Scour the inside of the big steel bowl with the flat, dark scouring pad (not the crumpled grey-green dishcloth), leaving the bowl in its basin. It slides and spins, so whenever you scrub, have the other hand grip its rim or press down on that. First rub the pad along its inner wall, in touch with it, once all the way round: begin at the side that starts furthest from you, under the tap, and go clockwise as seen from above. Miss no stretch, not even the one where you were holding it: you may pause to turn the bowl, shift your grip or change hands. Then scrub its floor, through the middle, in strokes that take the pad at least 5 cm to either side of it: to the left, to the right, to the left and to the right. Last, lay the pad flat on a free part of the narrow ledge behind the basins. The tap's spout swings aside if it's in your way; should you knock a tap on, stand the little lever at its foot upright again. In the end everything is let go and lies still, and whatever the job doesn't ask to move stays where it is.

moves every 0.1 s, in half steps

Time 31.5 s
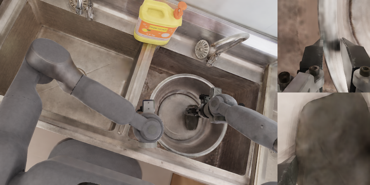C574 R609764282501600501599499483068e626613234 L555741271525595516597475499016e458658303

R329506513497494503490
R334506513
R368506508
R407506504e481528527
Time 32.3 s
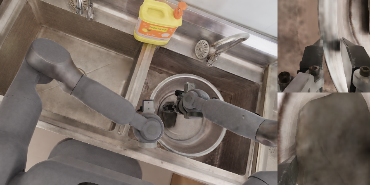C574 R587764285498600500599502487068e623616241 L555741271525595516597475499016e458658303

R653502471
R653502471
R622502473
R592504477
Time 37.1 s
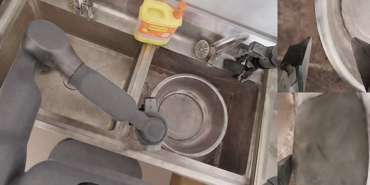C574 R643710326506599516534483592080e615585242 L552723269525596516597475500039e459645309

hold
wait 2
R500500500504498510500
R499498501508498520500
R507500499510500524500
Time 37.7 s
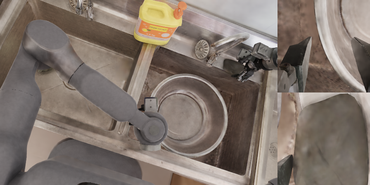C574 R642710326496598520534483592080e618587240 L552723269525596516597475500039e459645309

R507500499508500523500
R506500500508500523500
R504500501510500524500
R506492494507500513500
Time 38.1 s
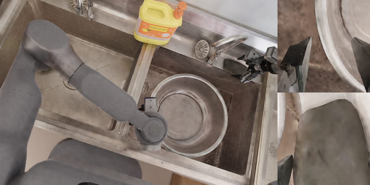C574 R642709326481595525536483592080e622592237 L552723269525596516597475500039e459645309

R509484489
R500448480
R502422467
R505428470e518468441
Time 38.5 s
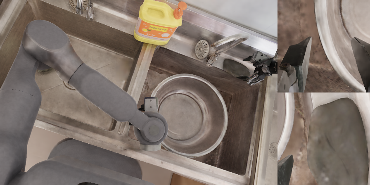C574 R643700322481595525536483592080e624588230 L552723269525596516597475500039e459645309

R503448480e516484454
R496474493
R497488500
hold
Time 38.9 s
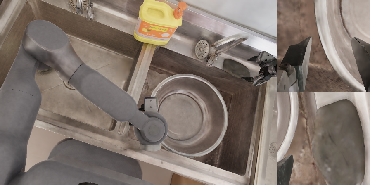C574 R643695320480595526536482592080e625586225 L552723269525596516597475500039e459645309

hold
hold
hold
hold
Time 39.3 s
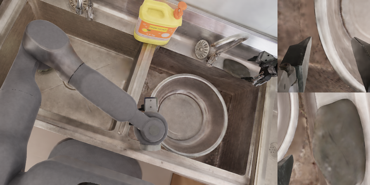C574 R643695320480595526536482592080e625586225 L552723269525596516597475500039e459645309

hold
hold
hold
hold
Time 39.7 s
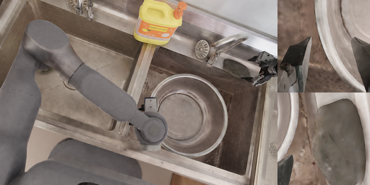C574 R643695320480595526536482592080e625586225 L552723269525596516597475500039e459645309

hold
hold
hold
hold
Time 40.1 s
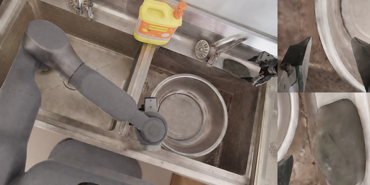C574 R643695320480595526536482592080e625586225 L552723269525596516597475500039e459645309

done
